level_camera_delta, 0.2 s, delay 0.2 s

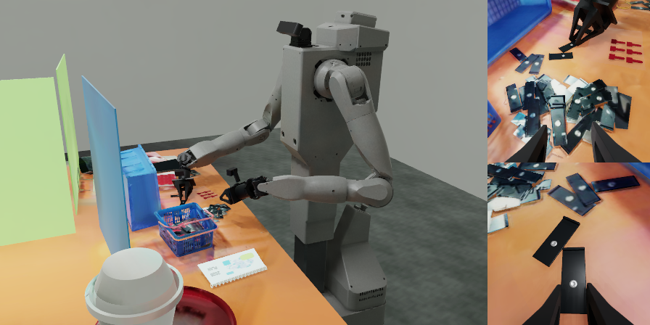R -279 870 1895, 4 58 -81, -99 12 4, 21. L -78 775 1713, -70 45 55, 63 2 78, 37. Camera 883, 0 34 94, 100 0 0

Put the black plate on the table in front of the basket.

R506478501499497501498 L462510538498526501501
